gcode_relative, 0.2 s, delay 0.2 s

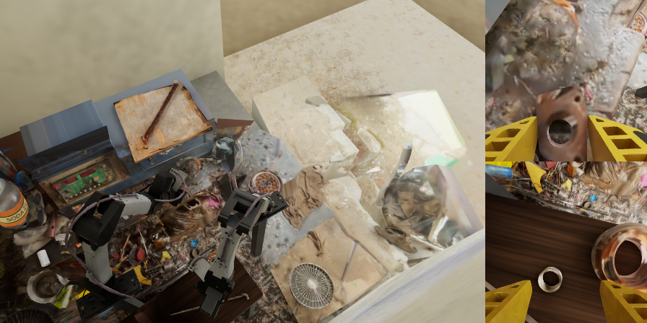R -118 -10 7, 41 17 -90, 37 -93 -1, 58. L 257 -67 30, 41 -51 -75, -86 -48 -14, 41. Camera -398 6 1256, 44 -26 -86, -50 -86 0

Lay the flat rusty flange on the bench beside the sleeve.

T1 G91 G1 X14.6 Y-9.0 Z3.9 A1.2 B-1.5 C1.1 S58.2
T2 G91 G1 X-14.5 Y12.1 Z1.3 A-0.5 B0.7 C0.3 S0.0
